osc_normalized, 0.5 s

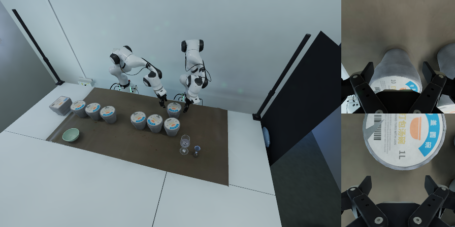R 363 221 147, -5 30 -95, 100 6 -4, 88. L 375 412 144, -1 -26 -97, 100 0 -1, 88. Camera 1379 522 1171, -66 -16 -74, -24 97 0

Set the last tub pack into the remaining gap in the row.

[0.000, 0.002, 0.001, 0.000, -0.001, -0.004, -1.00, -0.001, 0.000, 0.003, 0.006, -0.004, -0.007, -1.00]
